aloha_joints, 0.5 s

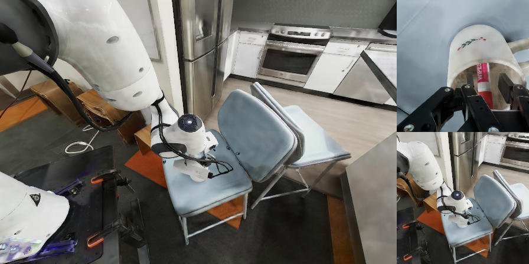R joints -12 43 13 -127 14 177 -64, 548 23 87, 14 15 -98, -70 71 1, 38. Camera 390 -323 695, 30 64 -71, 90 -44 -1
[-0.209, 0.748, 0.218, -2.216, 0.251, 3.093, -1.113, 0.43]

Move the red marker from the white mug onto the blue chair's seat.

[-0.205, 0.772, 0.217, -2.196, 0.236, 3.100, -1.114, 0.43]
